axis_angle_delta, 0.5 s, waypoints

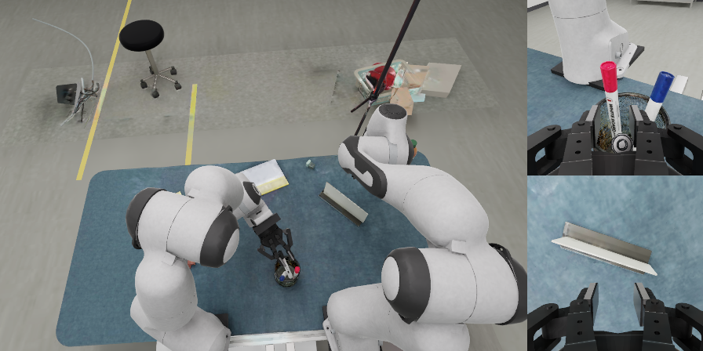R 428 -327 255, 0 0 -100, -48 -88 0, 32. L 202 -48 128, -75 -49 -44, -51 86 -7, 27. Camera -108 28 1192, 52 -2 -85, -7 -100 -2

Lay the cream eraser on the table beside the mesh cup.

right position: 0.0 0.0 0.0; rotation: 0.16 -0.97 0.17 0.1; gripper: 3.3
left position: 2.2 1.8 3.0; rotation: 0.79 -0.25 0.55 2.9; gripper: 2.7
